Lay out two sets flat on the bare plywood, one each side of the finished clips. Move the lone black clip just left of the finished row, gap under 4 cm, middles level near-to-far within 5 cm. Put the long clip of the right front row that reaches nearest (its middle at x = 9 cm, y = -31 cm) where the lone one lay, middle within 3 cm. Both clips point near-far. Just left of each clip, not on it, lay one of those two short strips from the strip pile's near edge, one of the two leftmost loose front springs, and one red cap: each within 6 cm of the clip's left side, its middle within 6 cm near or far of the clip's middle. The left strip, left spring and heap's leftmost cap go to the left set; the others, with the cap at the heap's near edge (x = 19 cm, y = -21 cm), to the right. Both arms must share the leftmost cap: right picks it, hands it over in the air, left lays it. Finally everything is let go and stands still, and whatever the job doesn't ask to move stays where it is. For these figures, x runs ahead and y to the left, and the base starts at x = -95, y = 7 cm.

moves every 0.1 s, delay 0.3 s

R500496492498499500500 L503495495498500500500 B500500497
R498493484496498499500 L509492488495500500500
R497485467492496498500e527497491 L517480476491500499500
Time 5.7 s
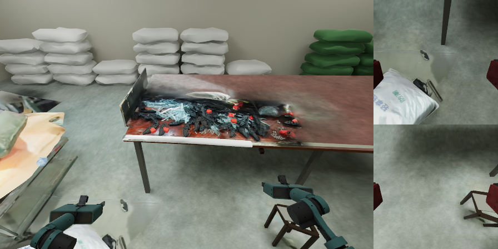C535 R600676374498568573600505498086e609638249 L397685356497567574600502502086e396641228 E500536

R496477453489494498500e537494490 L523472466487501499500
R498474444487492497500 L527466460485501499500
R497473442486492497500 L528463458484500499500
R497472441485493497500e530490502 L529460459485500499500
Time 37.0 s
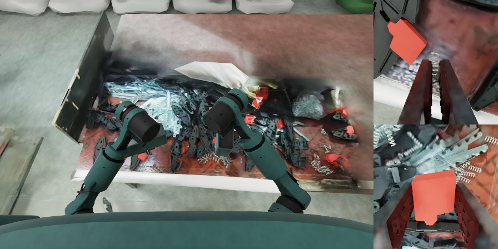C560 R529652318502600508490508401029e565618262 L463660311500600501593499536004e434626255 E500560

R464499490499498501490e484488500 L461500504e478503501
R465499489499497501490 L460500505500501500497
R476500492e492491503 L472500504e483501501
R490498497e501497506 L489500501e493500501
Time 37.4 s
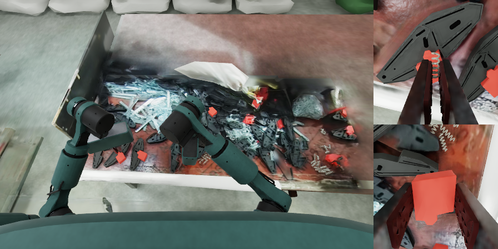C560 R503652310498600504495503400029e551611260 L435660313500600501595500532004e418630255 E500560

R476500494499499501490 L471500503500502500497
R475500493e491489504 L471500504e481500501
R490499497e500496507 L488499501e493500501
R485503496499499500490 L479499502500501500497
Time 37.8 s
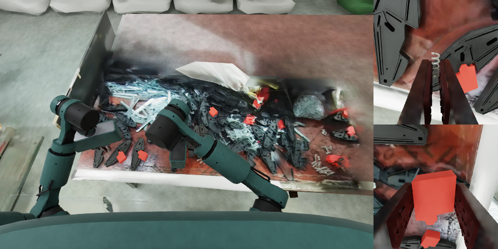C560 R494653307497600502497502400029e548607261 L425660315500600501595500530004e412630256 E500560

R485503496e496493504 L479500502e487500501
R480503494499499501490 L472500503500501500497
R482516495 L469505504
R491514497e500499501 L482505503e488500498
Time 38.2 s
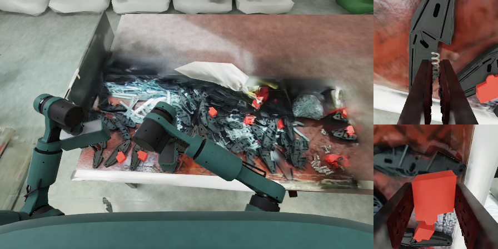C560 R486653305496600500499500400029e546604263 L415660316500600501596500529004e405630256 E500560

R496519498 L487507501500501500497
R497523499500499500505 L490516501
R500524499 L495524500
R500517500 L499520499
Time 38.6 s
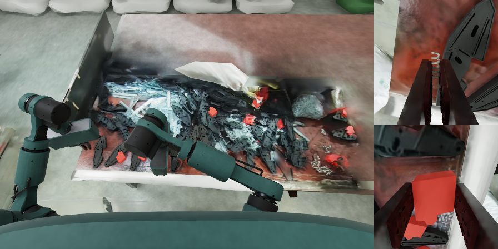C560 R481658303495600500500500400029e544602263 L406661317500600502596500528004e400630255 E500560

R500511500 L499513499
R500505500 L500506500
hold
hold
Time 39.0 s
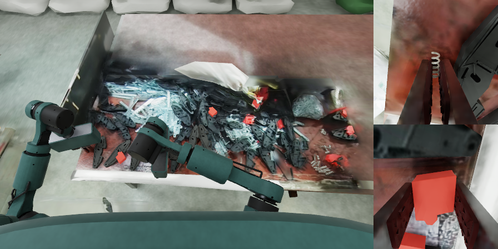C560 R480666303495600500500500400029e544602263 L405668317500600501596499527004e397631252 E500560

hold
R500500500500500500514 L499499500500500500514
R500500500500500500510 L499499500500500500509
R500493500 L500492499
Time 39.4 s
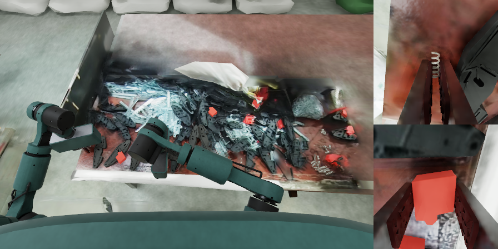C560 R480667303495600500500500400029e544602263 L404669317500600501596499527004e397631251 E500560

R500486500 L500485499
R506481501500499500475 L509478503500502500500
R513478502500497499475 L517473506
R530486504500492498489 L536482512501505500510
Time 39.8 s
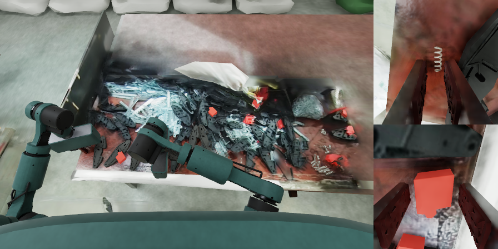C560 R480665303495600500500500400039e545603263 L404668317500600501596500527013e398631252 E500560

R544495506500488498500 L551494517501508500510
R554501506500487497500 L562499520500509500500
R555501507501486498500 L568499522500509500500
R545506506500490498500 L570498523500509500500
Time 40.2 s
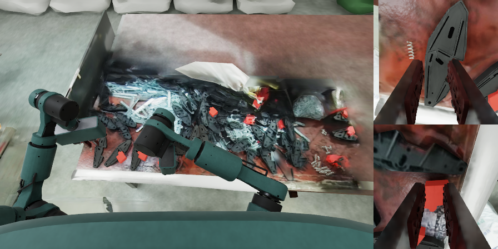C560 R489658304496600500510500400013e549606264 L415660320500600501598500522021e404629260 E500560

R535510504500495498500 L569498522500509500500
R522509502 L566498521501509499500
R511507501 L561498520501509499500
R505505501 L551501517500507500500
